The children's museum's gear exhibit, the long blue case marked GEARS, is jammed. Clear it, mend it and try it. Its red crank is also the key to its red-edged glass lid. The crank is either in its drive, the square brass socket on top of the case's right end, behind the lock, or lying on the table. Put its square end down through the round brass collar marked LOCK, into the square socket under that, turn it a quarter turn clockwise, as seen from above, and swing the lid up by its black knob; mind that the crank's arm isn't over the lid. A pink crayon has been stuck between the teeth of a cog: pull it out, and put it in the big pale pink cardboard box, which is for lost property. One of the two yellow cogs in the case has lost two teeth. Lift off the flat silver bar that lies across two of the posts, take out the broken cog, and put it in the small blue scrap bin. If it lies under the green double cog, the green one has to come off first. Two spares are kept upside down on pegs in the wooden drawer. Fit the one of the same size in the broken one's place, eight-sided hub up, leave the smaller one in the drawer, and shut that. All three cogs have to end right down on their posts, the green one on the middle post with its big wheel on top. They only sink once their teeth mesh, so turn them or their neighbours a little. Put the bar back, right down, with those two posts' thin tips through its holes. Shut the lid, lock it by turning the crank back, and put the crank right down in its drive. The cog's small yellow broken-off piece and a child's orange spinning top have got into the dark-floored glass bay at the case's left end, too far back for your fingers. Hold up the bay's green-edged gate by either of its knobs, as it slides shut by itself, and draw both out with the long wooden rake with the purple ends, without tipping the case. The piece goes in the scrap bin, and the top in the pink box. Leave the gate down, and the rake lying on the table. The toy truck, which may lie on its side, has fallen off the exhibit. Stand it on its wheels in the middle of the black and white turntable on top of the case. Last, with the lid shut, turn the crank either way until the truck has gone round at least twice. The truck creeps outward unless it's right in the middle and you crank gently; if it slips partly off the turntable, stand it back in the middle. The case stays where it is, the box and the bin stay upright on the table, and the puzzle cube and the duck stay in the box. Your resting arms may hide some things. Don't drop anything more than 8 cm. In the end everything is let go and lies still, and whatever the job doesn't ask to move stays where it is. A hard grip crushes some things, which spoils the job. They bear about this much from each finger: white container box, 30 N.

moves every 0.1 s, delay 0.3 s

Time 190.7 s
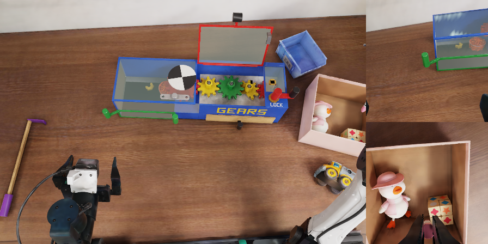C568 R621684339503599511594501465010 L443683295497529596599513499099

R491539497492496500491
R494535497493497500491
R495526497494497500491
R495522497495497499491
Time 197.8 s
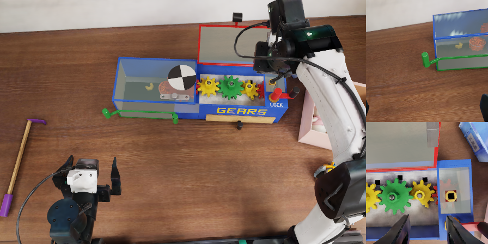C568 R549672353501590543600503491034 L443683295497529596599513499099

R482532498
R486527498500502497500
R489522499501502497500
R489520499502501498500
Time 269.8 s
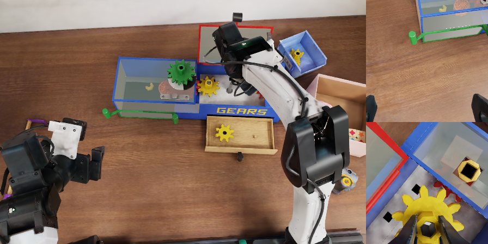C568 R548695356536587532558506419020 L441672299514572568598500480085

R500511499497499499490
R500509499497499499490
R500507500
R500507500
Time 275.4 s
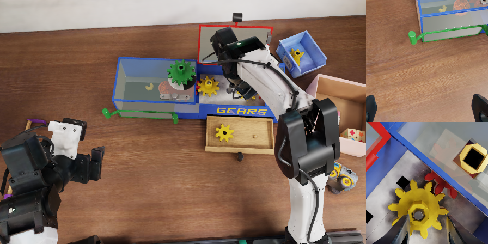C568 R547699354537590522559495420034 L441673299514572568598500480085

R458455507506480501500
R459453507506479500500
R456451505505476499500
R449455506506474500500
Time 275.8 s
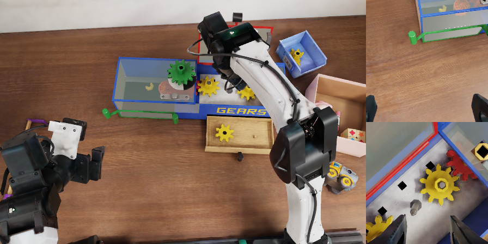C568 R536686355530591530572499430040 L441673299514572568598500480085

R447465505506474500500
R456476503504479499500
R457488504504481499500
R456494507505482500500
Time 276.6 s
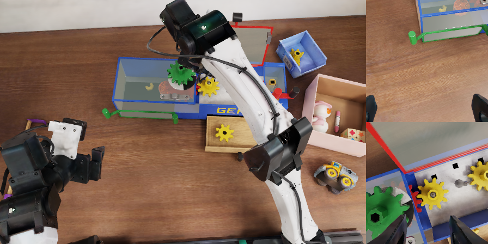C568 R512672356514590541593501464040 L441673299514572568598500480085

R479500505504491498500
R480499505504492498500
R481495504505493499500
R482493503505494499500
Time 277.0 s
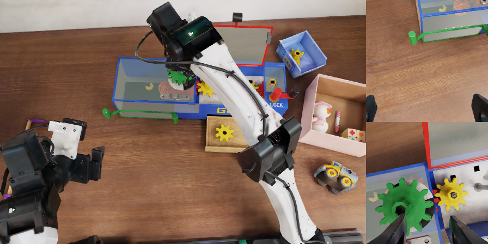C568 R504676357510589544597501476040 L441673299514572568598500480085

R482492503505494499500
R483494503505494499500
R485495502504495499500
R488492501504496499500
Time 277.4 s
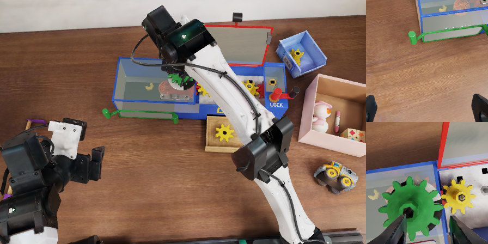C568 R501678358509589545598500480040 L441673299514572568598500480085

R489492501504497500500
R490490500504497500500
R490489500505498500500
R490489500505498500500
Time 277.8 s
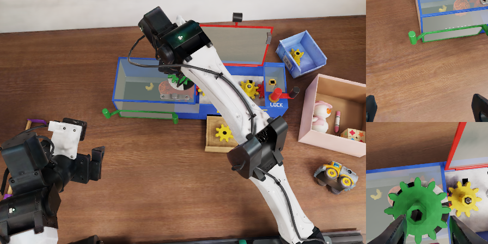C568 R499679359509589544599499483040 L441673299514572568598500480085

R490489500505498500500
R493490501504498500500
R497492502503499500500
R501496502
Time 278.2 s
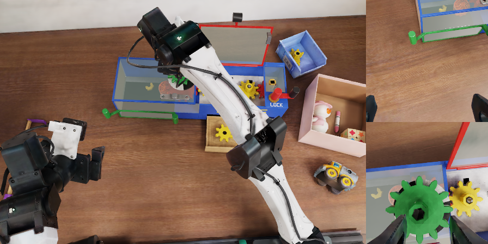C568 R498679358508589545599499484040 L441673299514572568598500480085

R502501501
R502503500
R501502500
R501502500
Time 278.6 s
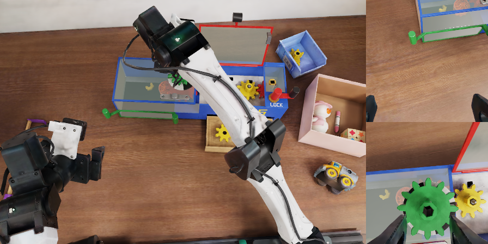C568 R496676359507587548599500485040 L441673299514572568598500480085

hold
hold
R501498500
R501498500
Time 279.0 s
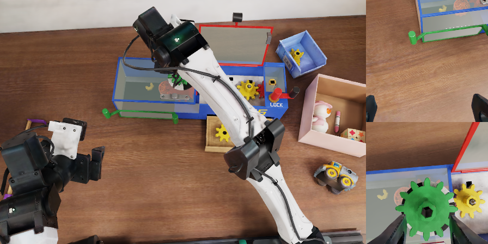C568 R497677359508588548599499485040 L441673299514572568598500480085

R501498500
R501498500
R500498500
R501498500
R500498500
R500498500
R500498500
R500498500
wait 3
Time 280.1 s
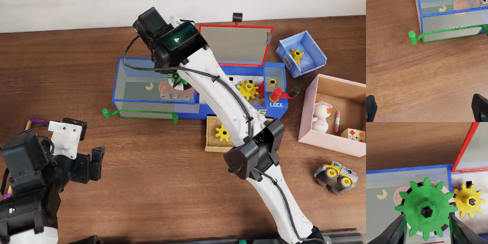C568 R497677359508588548599499485040 L441673299514572568598500480085

hold
hold
hold
hold
R502498502505501499500
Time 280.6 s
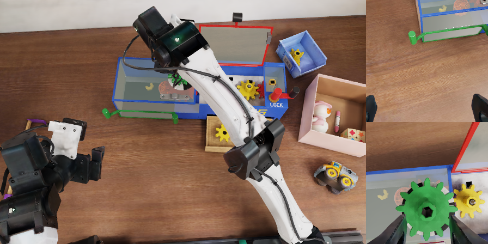C568 R497676359507587548599500485040 L441673299514572568598500480085

R505494504510502498500
R509495501511502496500
R509487499513501497500
R506488497511500498500
R504494494507500498500
R502500494504500498500
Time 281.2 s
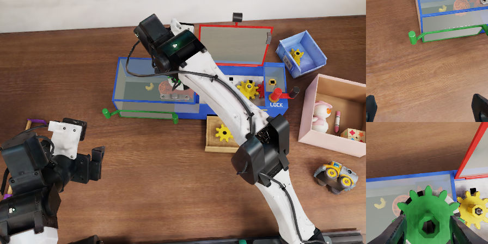C568 R497681362509583555599501484040 L441673299514572568598500480085

R501502495503499498500
R501498495
R500495495502499500500
R499492495
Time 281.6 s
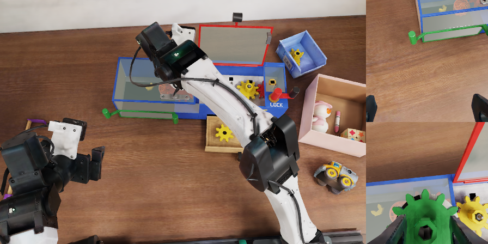C568 R498684362510581558599499484040 L441673299514572568598500480085

R498493496
R497496496501499501500
R497498495
R497499495
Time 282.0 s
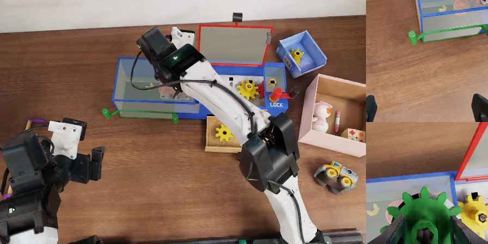C568 R497687362510581558599499484040 L441673299514572568598500480085

R497499495
R497499495
R497499495
R497499495
R497499495
R498499494
R498499495
R499499496
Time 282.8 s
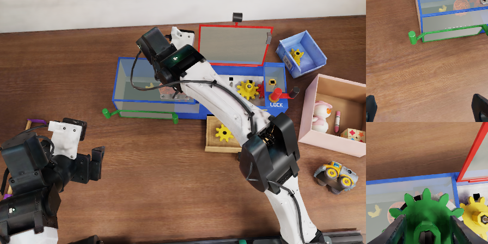C568 R497687362510580559599500484040 L441673299514572568598500480085

R500499498
hold
hold
hold
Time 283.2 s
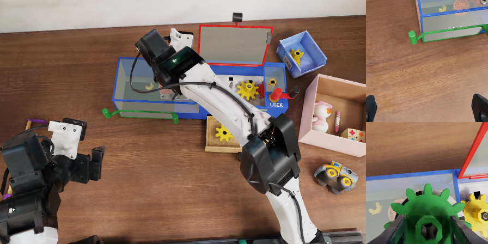C568 R497687361510580559599499485040 L441673299514572568598500480085

R500499500499500500469
R500499500499500500469
R500499501500500500486
R500499502500500500490
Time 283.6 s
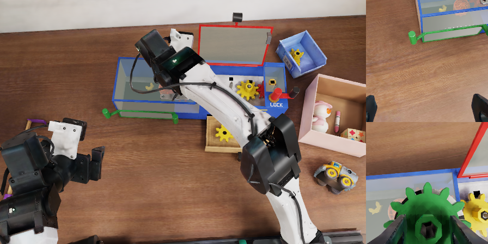C568 R497687360509581558599499485023 L441673299514572568598500480085

R500499501500500500490
R500499501500500500490
R500499502
R500499502
R500499502
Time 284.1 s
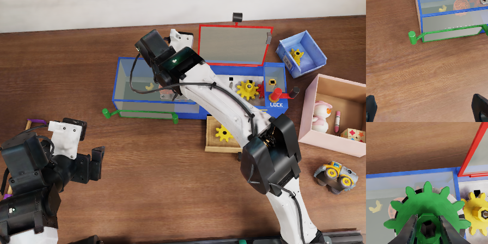C568 R497687360509581558599499485020 L441673299514572568598500480085

R500499502
R500499503
R500499503
R500499503
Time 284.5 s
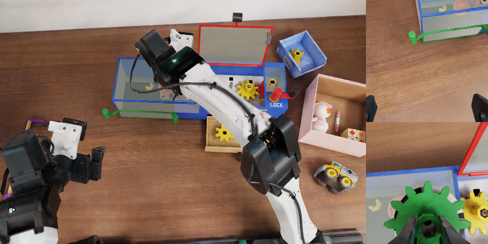C568 R496686360509581558599499485020 L441673299514572568598500480085

R501501502
R501503501
R502503501
R502503501
R501503500
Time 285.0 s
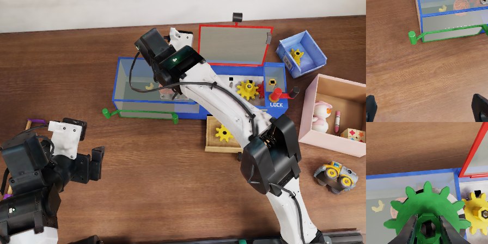C568 R496686360509581558599500485020 L441673299514572568598500480085

R501503500
R501503500
R501503501
R501503500
R501502500
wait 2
R500499501499500499490
R499497501498500498490
R498489502
R498481502
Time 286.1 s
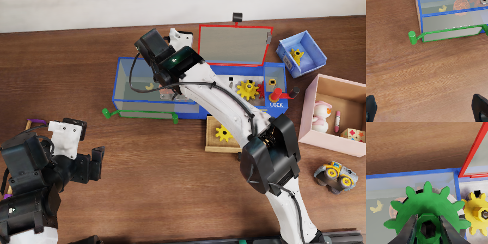C568 R496686360509581558599499485020 L441673299514572568598500480085

R512471503502501504490
R525465503503502506490
R537464499503501506490
R544458497505501507490
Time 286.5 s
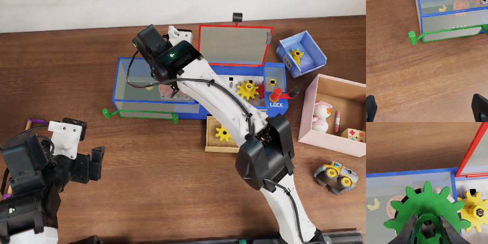C568 R497684360511582556599496485020 L441673299514572568598500480085

R544456494506500507490
R527466493504499505490
R526481492503498504490
R530494491503498504490
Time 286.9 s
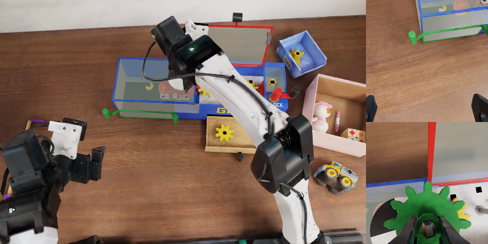C568 R508679362511582557598499482020 L441673299514572568598500480085

R537498488502499504490
R540496490503499504490
R534495491504499504490
R528497490503498504490
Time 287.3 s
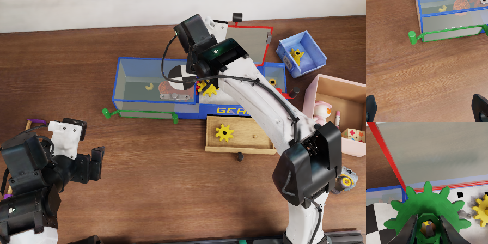C568 R518677361510580559598501482020 L441673299514572568598500480085

R522499490502498504490
R515496492502497504490
R508496493502497503490
R502497494503497503490
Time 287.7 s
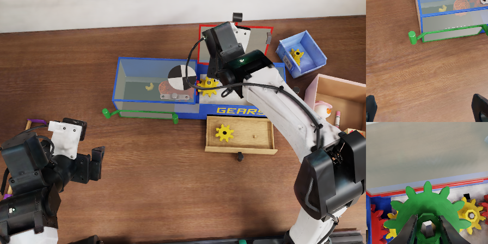C568 R530680360510579561598503480020 L441673299514572568598500480085

R500498494503498502490
R500497494502498502490
R500495494503498502490
R500495495503499502490
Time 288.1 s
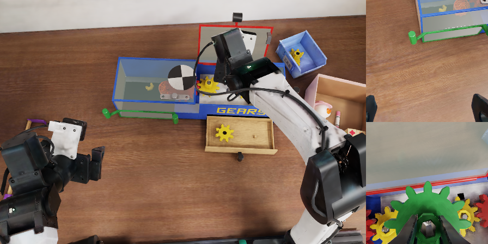C568 R533684359510578561598503481020 L441673299514572568598500480085

R500495494503499502490
R500493496503499502490
R500490496503499502490
R500488496503499502490
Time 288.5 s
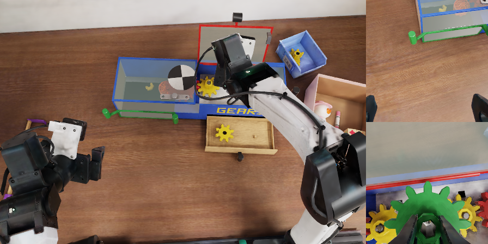C568 R533687358510578561598502481020 L441673299514572568598500480085

R499487496503499502490
R499487497503499503490
R500486497503499503490
R500486497503499503490
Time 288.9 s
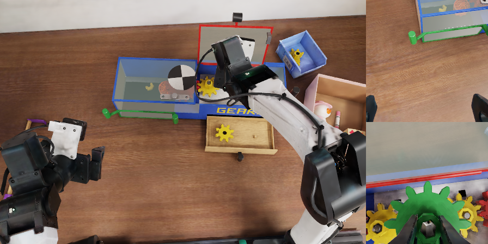C568 R533688358510578561598502482020 L441673299514572568598500480085

R499488497503499502490
R499493499
R499499499
R499503499
R499502499
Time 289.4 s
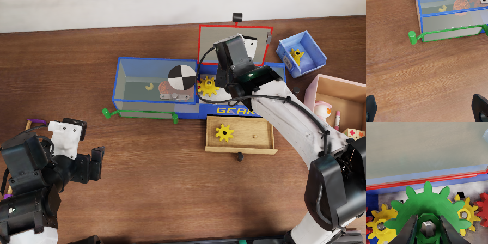C568 R534685357508576564598504482020 L441673299514572568598500480085

hold
hold
hold
R499504500500502500490
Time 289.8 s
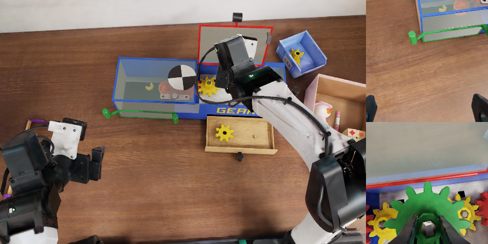C568 R533685357508577564598504483020 L441673299514572568598500480085

R499508500499503500490
R500509500499504500490
R501512500498505500490
R501514500498505499490
R501517500497506499490
R500520500497506498490
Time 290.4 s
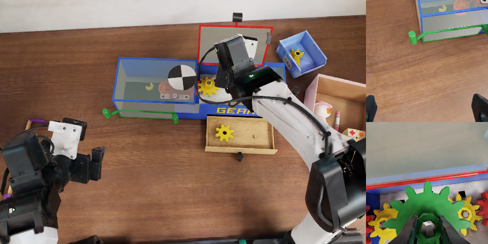C568 R533685357508577564598505482020 L441673299514572568598500480085

R500520500497505498490
R499518500497503498490
R499515499497503498490
R499515499497502498490
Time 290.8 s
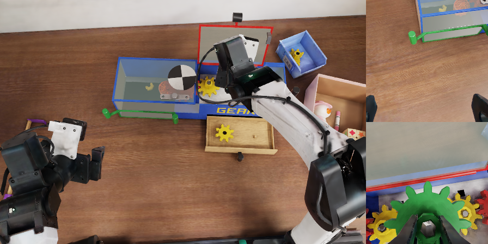C568 R534686357510577563597506478020 L441673299514572568598500480085

R499515500497502498490
R498515499497502498490
R498512499498502498490
R499506500
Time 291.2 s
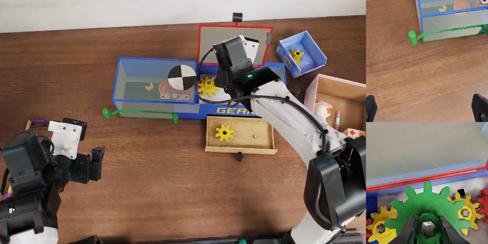C568 R534687357510577563597506477020 L441673299514572568598500480085

hold
hold
hold
hold
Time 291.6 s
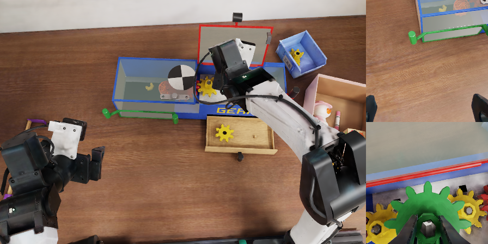C568 R533690357512578561597504476020 L441673299514572568598500480085

hold
R500502500499499500490
R500506500
R500510500497499499490
R500514500496499499490
R500516500496499498490
